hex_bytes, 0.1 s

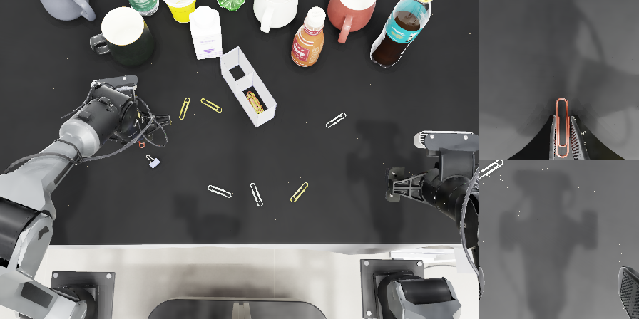R 302 742 153, 1 91 41, 100 -1 0, 98. L -203 880 269, -2 99 12, 98 -1 19, 9. Camera 893, 0 97 24, 100 0 0

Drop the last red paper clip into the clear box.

80080080080080080001180B81E7AD7E88197F4F39
